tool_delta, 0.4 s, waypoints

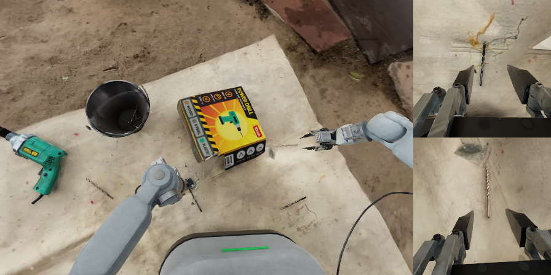R 546 770 125, -34 94 -4, -11 0 99, 46. L 21 779 -82, 29 94 -18, 81 -14 57, 46. Camera 852, 12 98 18, 99 -12 0

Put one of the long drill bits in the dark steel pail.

R500500500500500500499 L479494511518491504499
